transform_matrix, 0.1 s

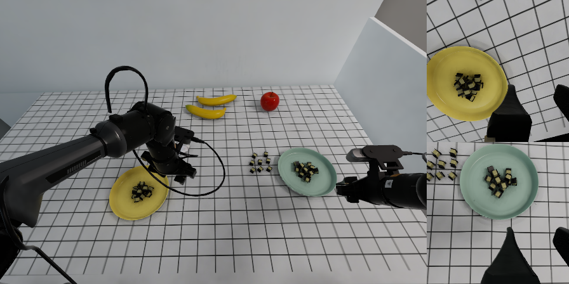R 239 -294 136, 48 1 -88, 2 -100 0, 52. L 287 155 112, 6 0 -100, -37 -93 -2, 52. Camera 28 33 583, 63 2 -78, 0 -100 -3
right matrix: 0.875 0.019 0.483 0.239 0.016 -1.000 0.010 -0.294 0.483 -0.001 -0.875 0.136; gripper: 0.052
left matrix: 0.926 -0.374 0.060 0.287 -0.375 -0.927 0.000 0.155 0.056 -0.022 -0.998 0.112; gripper: 0.052

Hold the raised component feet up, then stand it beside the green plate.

right matrix: 0.875 0.019 0.483 0.239 0.016 -1.000 0.010 -0.294 0.483 -0.001 -0.876 0.136
left matrix: 0.926 -0.368 0.078 0.284 -0.369 -0.929 -0.009 0.157 0.076 -0.021 -0.997 0.126
